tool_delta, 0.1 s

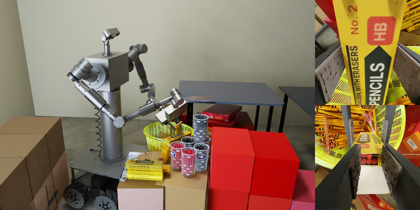R 136 749 1735, 12 85 51, 80 -39 46, 21. L 139 804 1770, 59 44 -67, -80 37 -46, 48. Camera 1414, 0 34 94, 100 0 0

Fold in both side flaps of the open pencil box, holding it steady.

R499500499500500500501 L502502500500501500458
